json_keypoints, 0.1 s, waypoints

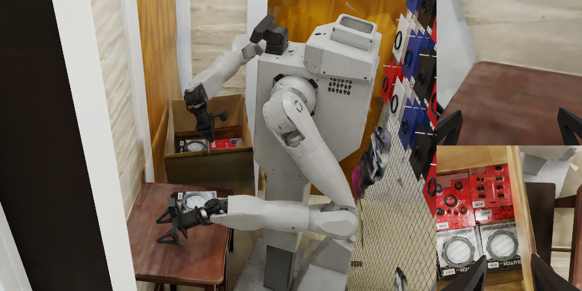R 363 -28 155, -32 -12 -94, -29 96 -2, 42. L 339 494 89, 82 44 -36, 48 -88 0, 89. Camera -284 1474 1233, 31 -76 -56, -93 -38 0
{"right": {"points": [401.4, -13.2, 268.2, 371.8, -57.2, 156.2, 354.1, 1.8, 154.7]}, "left": {"points": [241.1, 440.5, 132.5, 365.2, 445.8, 88.5, 313.3, 541.8, 89.0]}}

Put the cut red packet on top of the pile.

{"right": {"points": [423.2, -71.7, 253.9, 384.4, -120.1, 146.5, 366.2, -60.1, 144.3]}, "left": {"points": [240.3, 441.8, 132.5, 364.7, 445.8, 88.8, 313.6, 542.3, 88.7]}}
